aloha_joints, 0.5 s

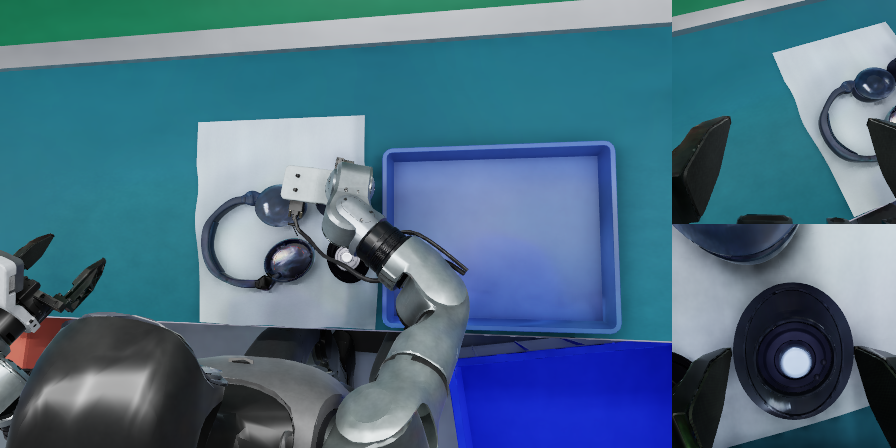R joints -54 -17 50 14 -14 54 60, 263 -21 16, 3 30 -95, 99 -15 -2, 68. L joints 16 39 75 -50 -14 77 -84, 154 286 227, 75 -29 -60, -33 -94 3, 82. Camera 155 -192 850, 8 20 -98, 5 -98 -20
[0.279, 0.684, 1.308, -0.874, -0.246, 1.340, -1.460, 1.00, -0.941, -0.289, 0.866, 0.243, -0.252, 0.935, 1.039, 0.83]

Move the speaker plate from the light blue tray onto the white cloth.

[0.279, 0.684, 1.308, -0.874, -0.246, 1.340, -1.460, 1.00, -0.937, -0.287, 0.865, 0.237, -0.254, 0.923, 1.030, 1.00]
